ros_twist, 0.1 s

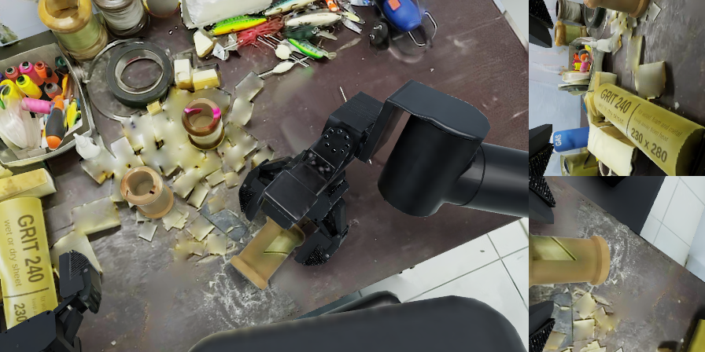R 261 -37 48, -25 52 -82, 89 45 1, 82. L 329 258 167, 81 9 -57, -10 99 1, 82. Camera 155 17 784, 27 -11 -96, -38 -92 0

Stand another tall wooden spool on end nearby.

right_twist: {linear: {x: -0.016, y: 0.035, z: -0.046}, angular: {x: 0.00, y: 0.00, z: 0.00}}
right_gripper: {position: 0.082}
left_twist: {linear: {x: 0.000, y: 0.000, z: 0.000}, angular: {x: 0.00, y: 0.00, z: 0.00}}
left_gripper: {position: 0.082}
